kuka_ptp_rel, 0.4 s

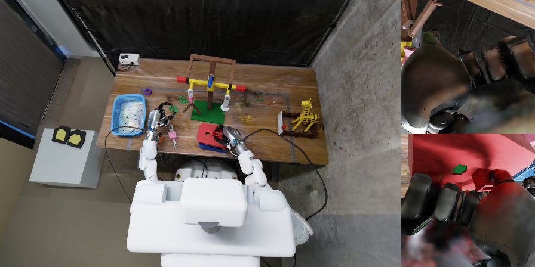R joints -87 -40 -16 -154 -40 -33 11, 370 -27 184, 20 64 -74, -98 18 -11, 18, tips -25 -147 237, -25 -174 238, -7 -144 142, 13 -145 137, 32 -150 128. L joints 74 -5 -23 -101 35 -36 -9, 516 236 177, 62 -73 -28, 79 55 27, 45, tips -37 141 234, -37 197 234, -12 152 144, 5 158 133, 24 163 123. Camera -47 28 1254, 36 2 -93, 6 -100 0

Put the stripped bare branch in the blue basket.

R: PTP_REL {A1 -0.62, A2 -0.02, A3 0.82, A4 2.57, A5 1.78, A6 3.00, A7 -1.99}
R: GRIP(0.0)
L: GRIP(47.5)
